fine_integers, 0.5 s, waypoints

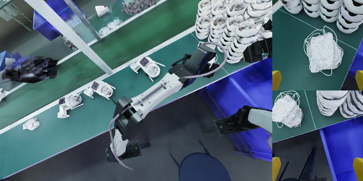R 209 -403 248, 38 -6 -92, -15 -99 0, 93. L 304 -235 166, 50 -58 -64, -76 -65 0, 93. Camera 6 6 719, 43 18 -89, -22 -93 -29
20862,-40305,24829,30444,-2276,6066,9316,30362,-23497,16581,23305,-10720,10882,9258

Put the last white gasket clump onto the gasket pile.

done
